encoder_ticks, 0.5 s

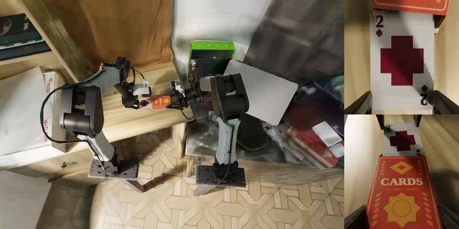R joints 15 121 70 -27 -66 -76, 332 17 49, -16 90 -40, 99 16 -4, 63. L joints -3 97 65 -54 14 70, 306 169 63, 5 -25 -97, -96 -27 2, 55. Camera -153 -23 848, 46 2 -89, 6 -100 1
2216,3429,2842,1737,1295,1188,63,2009,3156,2789,1437,2209,2849,55

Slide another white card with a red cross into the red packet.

2216,3429,2842,1734,1301,1187,40,2004,3178,2786,1433,2208,2859,52
